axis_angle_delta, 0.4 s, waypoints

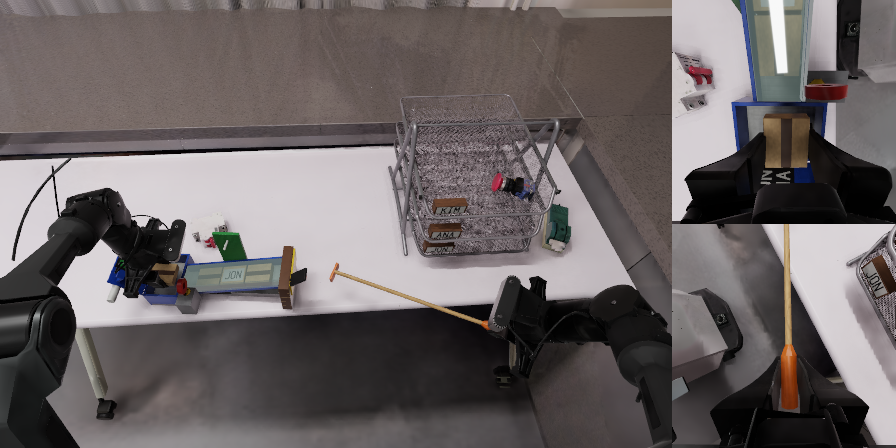R 240 -298 118, 30 34 -89, 89 -43 14, 16. L 396 322 66, 4 -10 -99, -100 8 -5, 42. Camera 7 -2 773, 57 -4 -82, -4 -100 1

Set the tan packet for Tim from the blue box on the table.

right position: 0.0 0.0 0.0; rotation: -0.70 -0.60 -0.40 0.1; gripper: 0.0
left position: -2.2 4.8 12.9; rotation: 0.04 -0.62 0.78 26.3; gripper: 3.6
